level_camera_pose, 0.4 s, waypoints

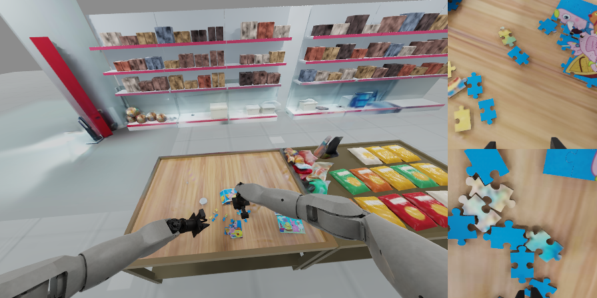R 74 884 443, -1 100 0, -99 -1 -17, 4. L -133 836 333, 68 64 35, 46 -1 -89, 29. Base. Camera 926, -2 64 77, 100 4 0
R519721361499600500401499483004 L467709333568564535546499411029 B500500500

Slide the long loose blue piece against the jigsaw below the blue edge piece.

R519721361500600500401500484004 L467709333568564535546499411030 B500500499
